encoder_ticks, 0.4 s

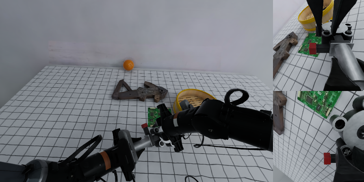R joints 43 83 -53 -7 31 115, 256 -61 112, 33 33 -88, -82 -35 -45, 20. L joints -56 90 -20 -6 -43 32, 210 5 90, 55 -73 -41, -82 -36 -45, 29. Camera 23 30 512, 74 -2 -68, 1 -100 4
2540,2996,1450,1970,2403,3361,20,1411,3072,1826,1984,1556,2415,29

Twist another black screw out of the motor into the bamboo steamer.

2541,2999,1454,1963,2396,3371,0,1407,3071,1826,1979,1558,2418,0
